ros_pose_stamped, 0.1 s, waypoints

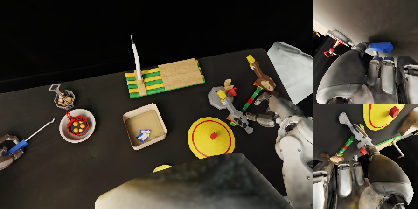R 403 -349 102, 35 23 -91, -59 81 -2, 42, tips -58 -64 202, -54 -116 202, -28 -75 100, -8 -78 94, 10 -86 82. L 466 478 14, 32 -46 -83, 83 55 1, 16, tips -44 83 193, -43 108 193, -26 77 97, -6 80 93, 13 86 84. Camera 180 34 788, 41 -8 -91, -20 -98 0
right_pose: {position: {x: 0.4034, y: -0.3491, z: 0.1025}, orientation: {x: -0.304, y: 0.929, z: 0.055, w: 0.205}}
right_gripper: {position: 0.0418}
right_thumb: {thumb_x: -0.0581, thumb_y: -0.0642, thumb_z: 0.2017}
right_index: {index_x: -0.0542, index_y: -0.1157, index_z: 0.2016}
right_middle: {middle_x: -0.0283, middle_y: -0.0747, middle_z: 0.0996}
right_ring: {ring_x: -0.0084, ring_y: -0.0780, ring_z: 0.0937}
right_little: {little_x: 0.0099, little_y: -0.0859, little_z: 0.0818}
left_pose: {position: {x: 0.4657, y: 0.4785, z: 0.0139}, orientation: {x: 0.454, y: 0.842, z: -0.133, w: 0.260}}
left_gripper: {position: 0.0158}
left_thumb: {thumb_x: -0.0441, thumb_y: 0.0830, thumb_z: 0.1926}
left_index: {index_x: -0.0433, index_y: 0.1075, index_z: 0.1928}
left_middle: {middle_x: -0.0259, middle_y: 0.0772, middle_z: 0.0973}
left_ring: {ring_x: -0.0056, ring_y: 0.0795, ring_z: 0.0931}
left_little: {little_x: 0.0132, little_y: 0.0863, little_z: 0.0839}

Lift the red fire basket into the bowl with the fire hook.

right_pose: {position: {x: 0.4033, y: -0.3487, z: 0.1019}, orientation: {x: -0.302, y: 0.929, z: 0.055, w: 0.209}}
right_gripper: {position: 0.0444}
right_thumb: {thumb_x: -0.0581, thumb_y: -0.0644, thumb_z: 0.2016}
right_index: {index_x: -0.0536, index_y: -0.1145, index_z: 0.2014}
right_ring: {ring_x: -0.0084, ring_y: -0.0781, ring_z: 0.0936}
left_pose: {position: {x: 0.4659, y: 0.4778, z: 0.0131}, orientation: {x: 0.458, y: 0.840, z: -0.134, w: 0.258}}
left_gripper: {position: 0.0000}
left_thumb: {thumb_x: -0.0441, thumb_y: 0.0829, thumb_z: 0.1926}
left_index: {index_x: -0.0432, index_y: 0.1073, index_z: 0.1927}
left_little: {little_x: 0.0132, little_y: 0.0863, little_z: 0.0838}
